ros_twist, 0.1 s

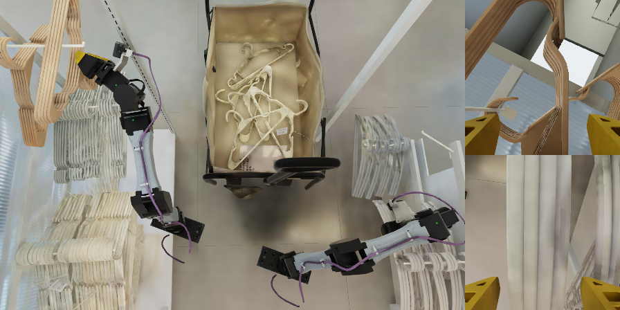R 234 -527 516, -1 -6 -100, 48 -88 5, 56. L 340 551 876, 29 90 33, 44 18 -88, 61. Camera -2 -2 1658, 26 9 -96, 34 -94 1

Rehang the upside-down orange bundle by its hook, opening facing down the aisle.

right_twist: {linear: {x: 0.198, y: 0.086, z: 0.070}, angular: {x: -0.17, y: -0.59, z: 0.25}}
right_gripper: {position: 0.056}
left_twist: {linear: {x: 0.027, y: 0.069, z: 0.019}, angular: {x: 0.00, y: 0.00, z: 0.00}}
left_gripper: {position: 0.060}
